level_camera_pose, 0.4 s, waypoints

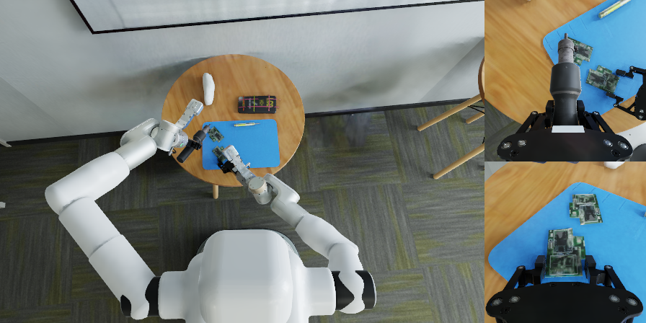R -88 1303 422, -52 55 65, 78 0 62, 42. L -200 1211 449, 18 95 25, 88 -4 -47, 29. Camera 1319, -1 95 30, 100 2 0
R478826355448555565578500562042 L450803362518595525588496453029

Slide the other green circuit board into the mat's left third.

R474826354447556563576500565057 L447808363514589544597497474000
